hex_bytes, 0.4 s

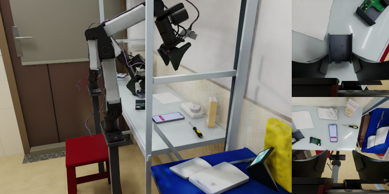R 112 229 980, 43 89 16, 33 1 -94, 87. L -43 510 1399, 44 72 -54, -76 -2 -65, 74. Camera 530, 0 36 93, 100 0 0

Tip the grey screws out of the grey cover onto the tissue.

8008008008008008000008F178670486D82A7509D3
